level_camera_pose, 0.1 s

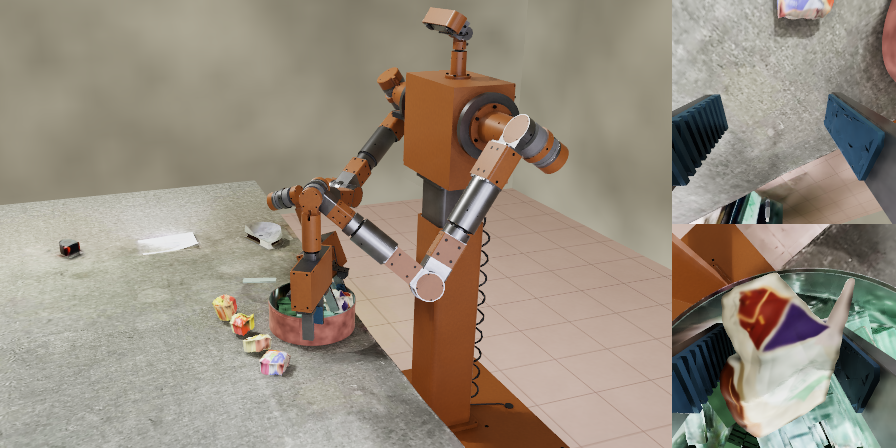R 7 815 1668, 35 93 -13, -37 1 -93, 60. L -49 748 1407, 1 100 0, 26 0 96, 65. Camera 888, 0 34 94, 100 0 0
R502704667535593487463501407060 L488687602501600500526500596065

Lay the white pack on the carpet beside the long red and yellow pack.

R502704667535593487463501407054 L488687602501600500526500597066
